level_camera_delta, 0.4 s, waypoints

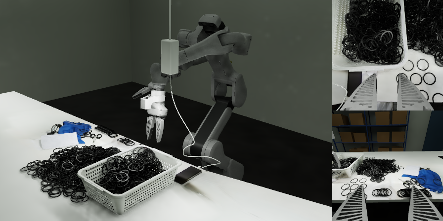R -150 662 2018, -62 38 -69, -74 2 67, 119. L -61 721 1581, -9 97 -22, -71 9 70, 58. Camera 879, 0 34 94, 100 0 0

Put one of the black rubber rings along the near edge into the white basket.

L489619616523489494499
